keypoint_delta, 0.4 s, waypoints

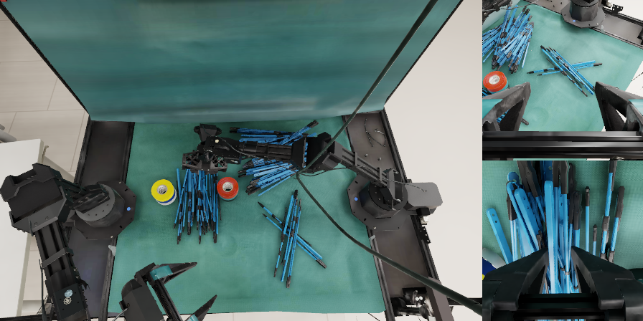R -140 940 406, -24 97 1, 97 24 3, 17. L -78 615 25, 74 43 51, 58 -1 -82, 70. Camera 980, 0 90 43, 100 0 0

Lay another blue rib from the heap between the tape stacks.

R501495500514503501480495500 L500500500503500496498500503
